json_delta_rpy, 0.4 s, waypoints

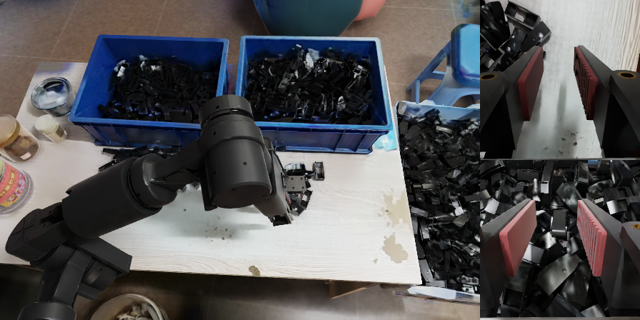R 545 -339 -2, -10 85 -51, 99 11 -1, 35. L 451 159 101, 3 -25 -97, -99 -12 0, 27. Camera 244 209 754, 43 6 -90, 5 -100 -5

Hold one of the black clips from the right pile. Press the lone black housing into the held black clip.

{"right": {"position": {"x": 1.8, "y": -14.8, "z": 36.5}, "rotation": {"roll": 0.2, "pitch": -0.5, "yaw": 0.3}, "grip": 0.42}, "left": {"position": {"x": 0.1, "y": 0.0, "z": 0.0}, "rotation": {"roll": 0.1, "pitch": 0.0, "yaw": -0.1}, "grip": 0.33}}
